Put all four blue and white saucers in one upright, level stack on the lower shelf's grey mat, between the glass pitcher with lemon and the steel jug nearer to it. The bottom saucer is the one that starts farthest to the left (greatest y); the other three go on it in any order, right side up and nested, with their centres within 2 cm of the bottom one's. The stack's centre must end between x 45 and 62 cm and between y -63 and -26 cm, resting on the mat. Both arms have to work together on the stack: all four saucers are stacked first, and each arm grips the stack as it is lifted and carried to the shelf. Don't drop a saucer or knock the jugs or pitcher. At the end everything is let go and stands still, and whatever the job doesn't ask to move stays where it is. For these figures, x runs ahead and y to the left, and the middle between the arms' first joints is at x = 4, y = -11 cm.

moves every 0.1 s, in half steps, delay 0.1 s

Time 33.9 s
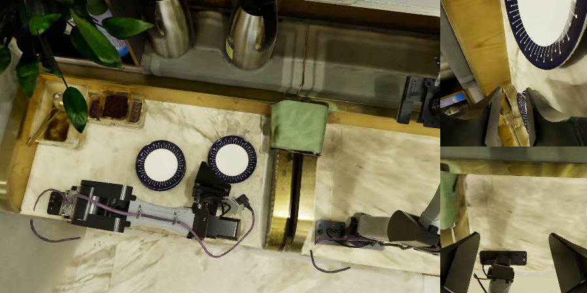C576 R616700319504589545599501489087 L491758300521540589487591462029

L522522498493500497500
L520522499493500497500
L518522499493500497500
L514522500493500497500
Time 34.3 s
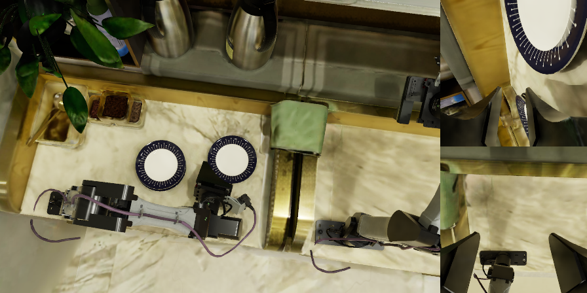C576 R616700319504589545599501489087 L492758300521540589488592462029

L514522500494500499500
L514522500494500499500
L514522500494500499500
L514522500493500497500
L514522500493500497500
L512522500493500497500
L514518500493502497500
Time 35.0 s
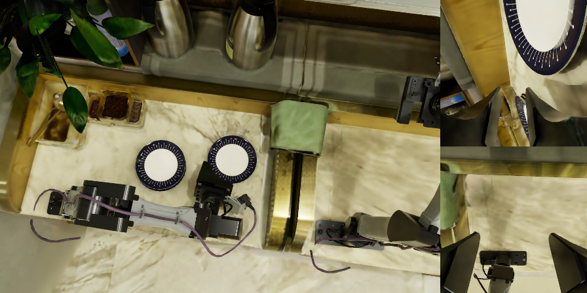C576 R616700319504589545599501489087 L492759300521540589488592462029

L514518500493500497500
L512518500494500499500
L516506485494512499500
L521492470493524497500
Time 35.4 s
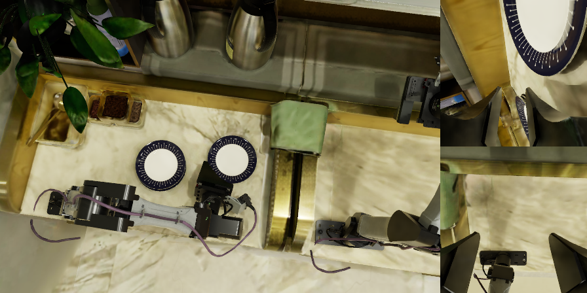C576 R616700319504589545599501489087 L492759300521540589487592462029

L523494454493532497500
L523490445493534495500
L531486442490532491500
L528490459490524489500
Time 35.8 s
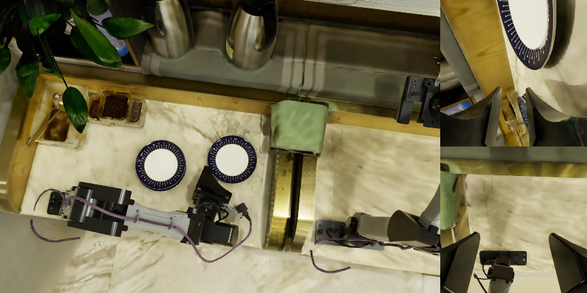C576 R616700319504589545599501489087 L493759295529540587479591465029

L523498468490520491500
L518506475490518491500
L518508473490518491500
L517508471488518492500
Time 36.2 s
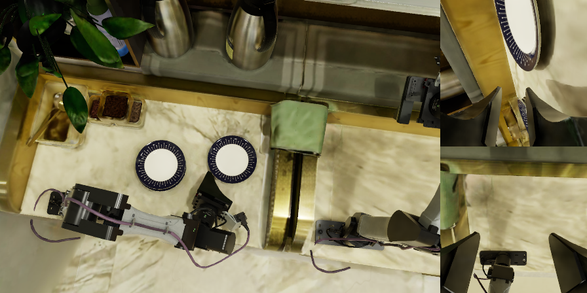C576 R616700319504589545599501489087 L494760292536540584476591467029

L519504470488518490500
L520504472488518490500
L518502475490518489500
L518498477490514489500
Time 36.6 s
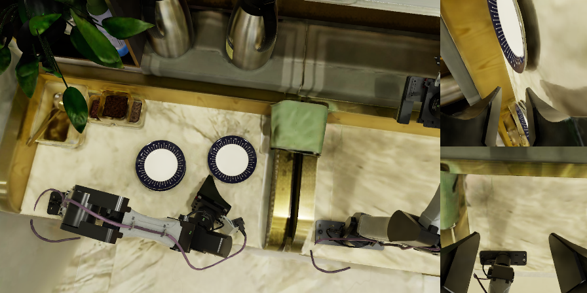C576 R616700319504589545599501489087 L494762290540541582473591467029

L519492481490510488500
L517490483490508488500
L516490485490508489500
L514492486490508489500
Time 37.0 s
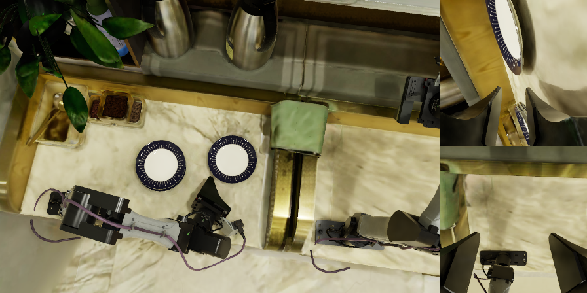C576 R616700319504589545599501489087 L495762289542541581473591468029

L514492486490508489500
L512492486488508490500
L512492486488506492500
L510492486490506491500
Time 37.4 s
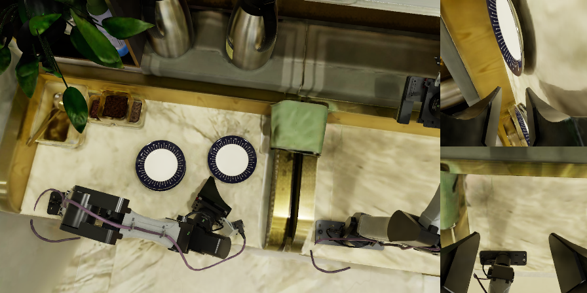C576 R616700319504589545599501489087 L495762289543541581473591468029

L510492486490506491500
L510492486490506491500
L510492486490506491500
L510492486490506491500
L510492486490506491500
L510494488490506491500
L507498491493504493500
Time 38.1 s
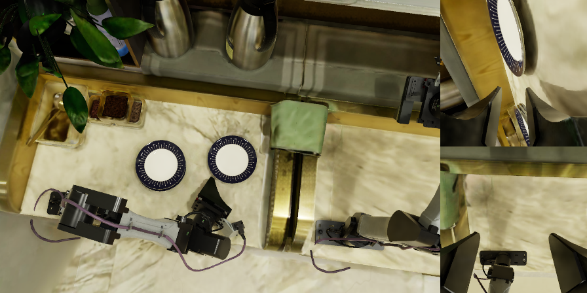C576 R616700319504589545599501489087 L496761288545542579475591467029

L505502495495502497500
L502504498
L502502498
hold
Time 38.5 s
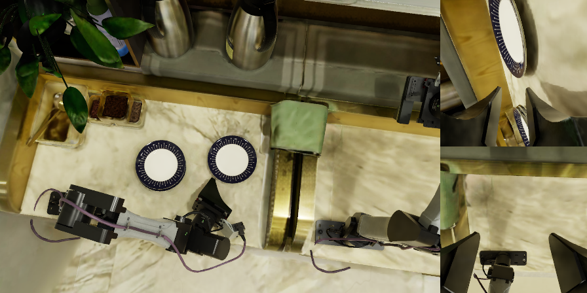C576 R616700319504589545599501489087 L497761287546543578476590465029

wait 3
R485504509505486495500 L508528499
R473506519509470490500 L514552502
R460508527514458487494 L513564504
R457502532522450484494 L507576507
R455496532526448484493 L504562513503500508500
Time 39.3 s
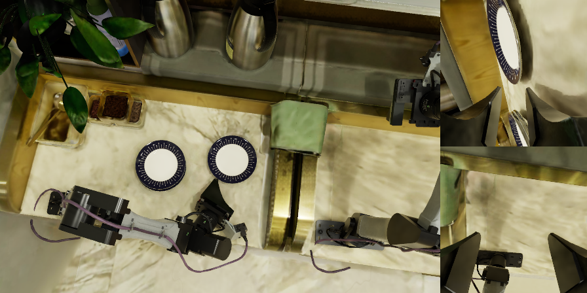C576 R611703320501589545600498501084 L499764287548542577479591464029

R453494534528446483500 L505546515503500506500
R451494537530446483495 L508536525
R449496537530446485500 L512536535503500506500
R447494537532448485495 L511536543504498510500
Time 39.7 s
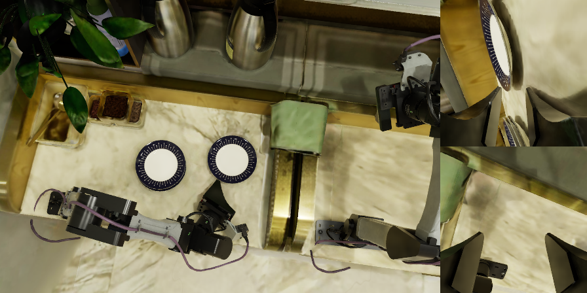C576 R604705323495585552596490526077 L501767287549541576480591464029

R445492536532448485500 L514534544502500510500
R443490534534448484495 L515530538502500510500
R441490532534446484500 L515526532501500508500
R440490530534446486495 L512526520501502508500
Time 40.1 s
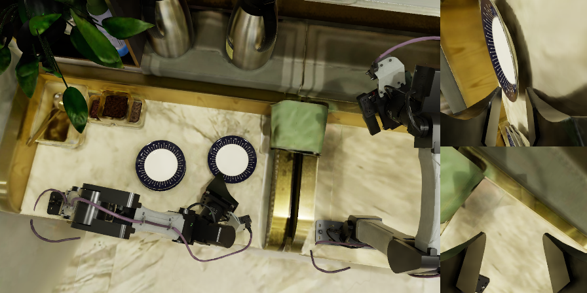C576 R596707325487581557586480548071 L502767293548542577479591464029

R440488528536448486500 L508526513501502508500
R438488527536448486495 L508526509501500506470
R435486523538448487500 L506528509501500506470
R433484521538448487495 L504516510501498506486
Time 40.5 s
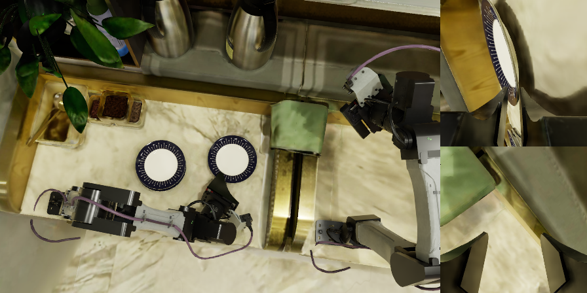C576 R587709327478576561569468565065 L503768294549543576478591464009

R432484519538448487500 L504504512503498506500
R432482518541450489495 L498472511504496501500
R431482514541450489500 L495444509506496501500
R449478513534464494500 L494442511506494499497
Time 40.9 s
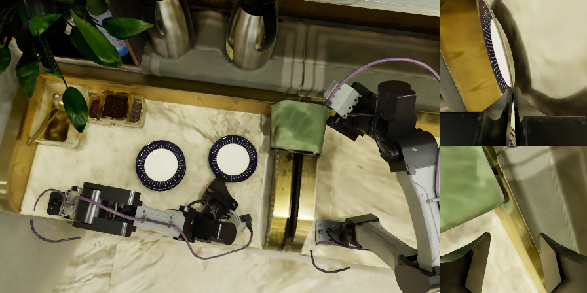C576 R578711327467570563550456575060 L503768294549543576476590464003

R451474512534466494500 L479424508502490498497
R451476510534466494500 L462420504498486500497
R450482506532466495500 L456422503498484502497
R450480502532464497500 L445426501496482503497
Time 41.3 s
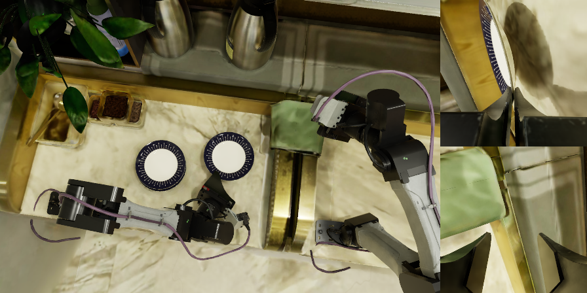C576 R571711327460565564535446577059 L499759294546545576476589462003

R448478503534464496500 L435434497494482503497
R447478501532466497500 L431442497495482505497
R445478497534464496500 L421446499493480505497
R444478495536464498500 L415454498493480507497
